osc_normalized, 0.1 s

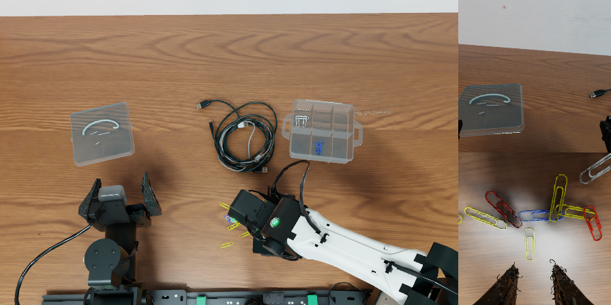R 133 -42 45, -1 -1 -100, -8 -100 1, 18. L 240 270 166, 99 11 -13, 12 -99 2, 86. Camera 41 30 897, 34 3 -94, 1 -100 -3

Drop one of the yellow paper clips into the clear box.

[-0.002, 0.005, -0.028, 0.000, 0.000, 0.000, 0.59, 0.000, 0.000, 0.000, 0.000, 0.000, 0.000, -0.98]
